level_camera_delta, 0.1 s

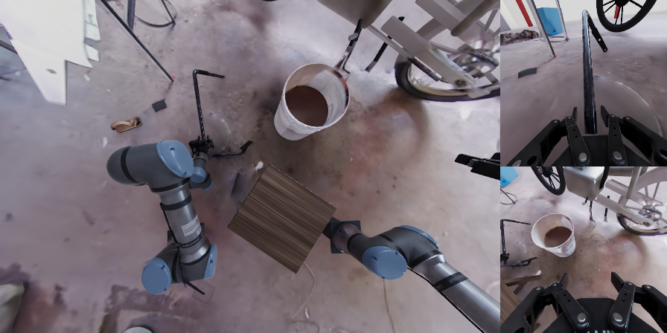R 561 334 39, -1 89 46, 100 0 3, 88. L -281 891 223, -10 60 79, 99 7 8, 53. Camera 941, 2 100 4, 100 -2 0

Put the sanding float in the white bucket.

L500486497500500500499
